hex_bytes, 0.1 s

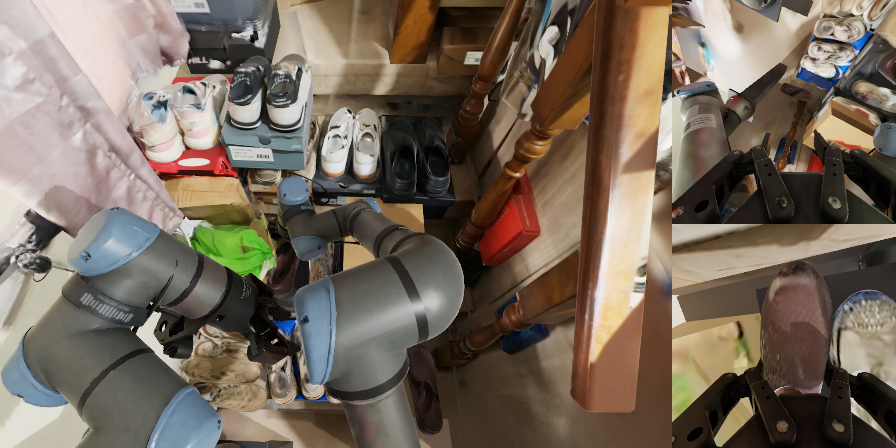R -164 962 475, -16 99 2, 97 16 -19, 69. L -90 570 124, 49 86 -12, -32 30 90, 60. Camera 1355, -2 87 50, 100 2 0

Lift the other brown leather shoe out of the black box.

8028018117EE80C80937A800800800800800800501
